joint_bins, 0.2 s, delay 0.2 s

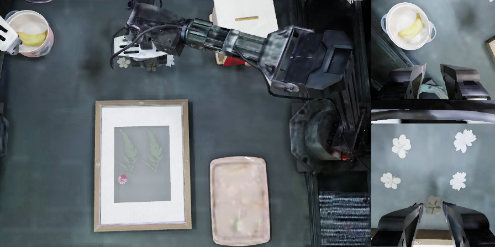R joints -23 35 -19 1 75 63, 192 1 54, -2 -2 -100, 7 -100 2, 27. L joints 49 -18 32 0 75 -7, 187 303 167, 1 -1 -100, -57 -82 0, 24. Camera -79 -55 810, 14 -4 -99, -1 -100 4

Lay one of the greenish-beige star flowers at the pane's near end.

138 121 139 128 123 119 102 128 128 128 128 128 128 98
